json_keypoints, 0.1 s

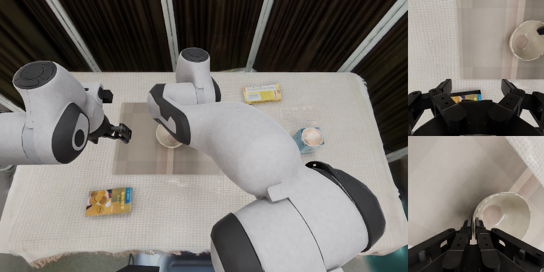R 601 76 57, -16 16 -97, -66 72 23, 5. L 480 272 194, 0 0 -100, 4 -100 0, 85. Camera 260 -22 842, 35 2 -94, 5 -100 -1
{"right": {"points": [620.0, 56.8, 174.1, 609.7, 67.4, 54.4, 593.0, 85.6, 60.1]}, "left": {"points": [480.0, 272.6, 313.7, 481.9, 219.7, 193.9, 477.4, 324.5, 193.4]}}

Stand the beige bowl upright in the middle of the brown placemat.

{"right": {"points": [621.1, 57.8, 172.5, 615.6, 63.1, 51.1, 589.0, 92.0, 60.2]}, "left": {"points": [479.9, 272.6, 313.7, 481.9, 219.7, 193.8, 477.4, 324.6, 193.5]}}
